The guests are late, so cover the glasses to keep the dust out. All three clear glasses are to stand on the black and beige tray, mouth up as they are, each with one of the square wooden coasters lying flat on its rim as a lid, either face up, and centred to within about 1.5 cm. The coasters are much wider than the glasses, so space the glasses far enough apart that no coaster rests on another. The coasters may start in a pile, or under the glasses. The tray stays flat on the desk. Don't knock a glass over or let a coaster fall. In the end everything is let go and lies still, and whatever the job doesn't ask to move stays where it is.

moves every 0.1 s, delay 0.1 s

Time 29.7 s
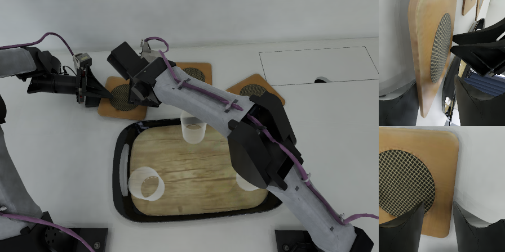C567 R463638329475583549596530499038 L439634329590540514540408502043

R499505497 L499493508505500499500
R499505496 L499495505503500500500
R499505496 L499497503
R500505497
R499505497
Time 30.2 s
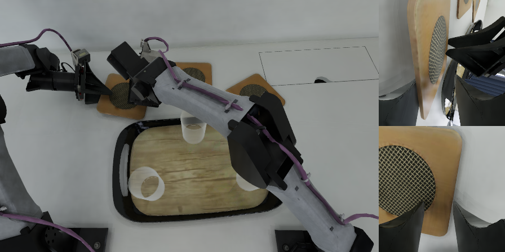C567 R463638329474583549595530499038 L439633331591538516539408498043

R500505497
R500505497
R500505497
R500505497
R503502497 L499500501500500500492
R505500497 L499501501500500499492
R511493497 L498502501500500497481
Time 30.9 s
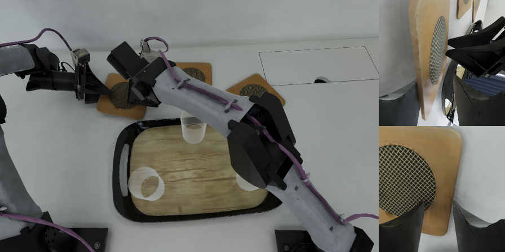C567 R463638329474583549595530499038 L439632331591538516539408497038

R516487497 L497504500498500496485
R524477498 L496502499497500494479
R530467501 L495497500498500492486
R536454506 L494489501500498492485
R540440513 L493484501501497492492
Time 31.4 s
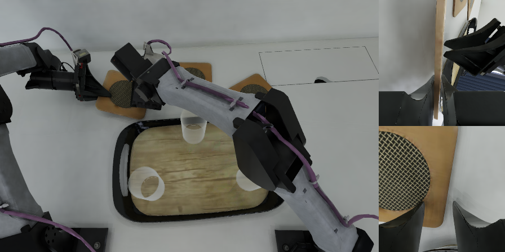C567 R466638325473586543595530500038 L439631331593534513534406500007

R547429518505503502500 L492473496499495493494
R549418522508504506500 L492464494498493494495
R556415520509507510500 L495451487499492494495
R561416517509509512500 L498438480499492495495
R566424513508511514500 L503435470500493495495
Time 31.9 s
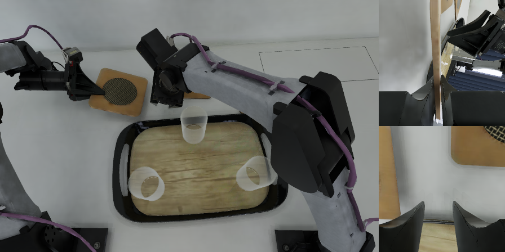C567 R483631323475590537596529494037 L437623328594529517529404504006

R569433510507513515500 L507440462499494495495
R571441506506514515500 L512450451498496495495
R571446504505515515500 L516456445497498495495
R570450503505515516500 L519463441498499496495
R570453503505515516500 L521469441501501497495
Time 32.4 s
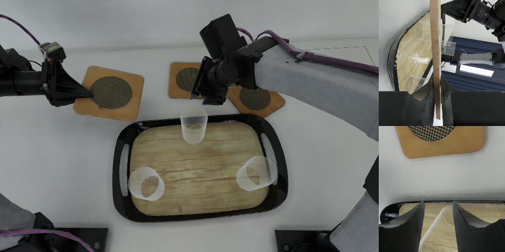C567 R510623321469587537589541478037 L441602311594526520525403506006

R570457502505515516500 L525477439501502497495
R570459501506514515500 L528484438502504496495
R569464500506513515500 L531489437501505496495
R568468500507513514500 L533491436501506496495
R567475499507512513500 L532492437501506496495
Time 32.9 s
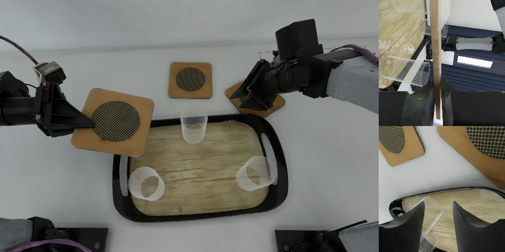C567 R538621318462584538573553456037 L452595286596524516524403504006

R566480497507510511500 L531493439501505496495
R560486498508508509500 L526501447500506495495
R553489500510506506500 L523506452496506494495
R538494503511503503500 L516516465494505494495
R527501504510501501500 L511521473495504494495
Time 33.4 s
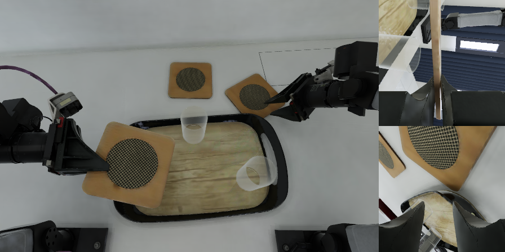C567 R561626315455579541555561443037 L462595265598521506521402498006

R517502505509500499500 L507520483496502494495
R514500504508500497500 L504520489497501495495
R513490506508500496500 L503514492498501495495
R513485508508501496500 L503510493498500496495
R514483509509501495500 L503505493499500497495
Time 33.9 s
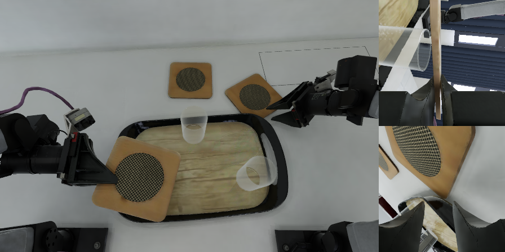C567 R563632314452577542553564444037 L464603261598518503518402499006

R514483509509502495500 L502502493498500497495
R515483509509502495500 L502501492497500497495
R514483508508502495500 L502501493497499498495
R512483508508501495500 L502500494498499498495
R509484507507501496500 L502499493497499498495
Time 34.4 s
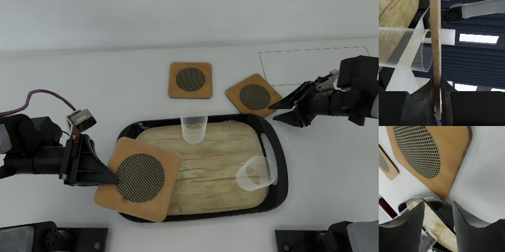C567 R564631315452576543553564445037 L464604261599517502517401497006

R506488506505501497500 L502498494497499498495
R504494504503501498500 L501498496
R502497503 L501499498
R501498502
R501498502
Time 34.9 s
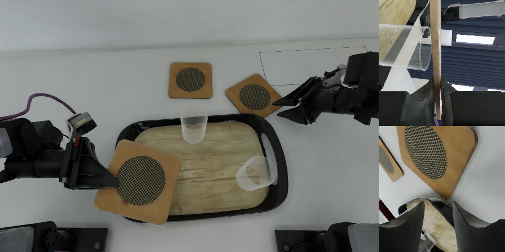C567 R566628316455576547555565448037 L465604259599515503515401499006

R500498501
hold
hold
hold
hold
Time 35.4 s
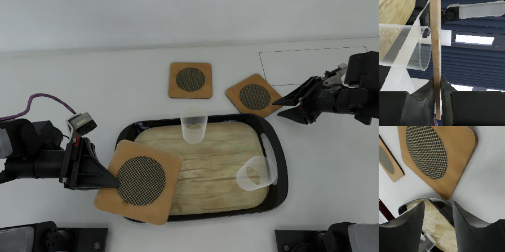C567 R566628316455576548555565448037 L465604259599515503515401500006

hold
L499502499500501501495
L499503499499501502495
L499505498500502503495
L498507498500502504495
L498507498499502504495
L498507498499502504495
L498506498499502504495
L498505498499502504495
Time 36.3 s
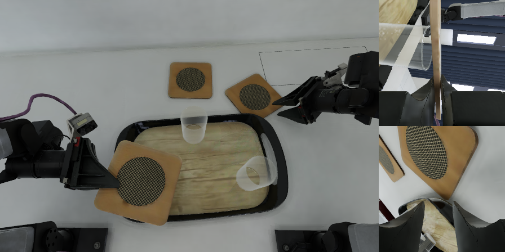C567 R566628316455576548555565448037 L465604259599516502516401499006

L499505498499501503540
L499504499499501503540
L499503498499501502540
L499503498499501502534
L499502498500501502528
